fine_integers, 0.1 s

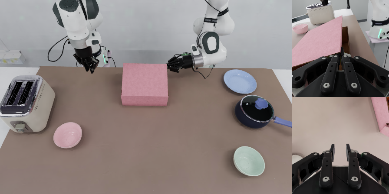R 385 -313 202, 1 -1 -100, 44 90 -1, 28. L 289 81 134, 7 -97 -24, -99 -3 -16, 4. Camera 1052 -32 900, -58 1 -81, 0 100 2
38529,-31297,20208,7100,30519,-155,2803,28893,8053,13418,13532,-14855,12354,390

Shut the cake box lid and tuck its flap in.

38523,-31290,20219,7096,30520,-160,2817,29415,7693,13248,13497,-15222,12675,1747
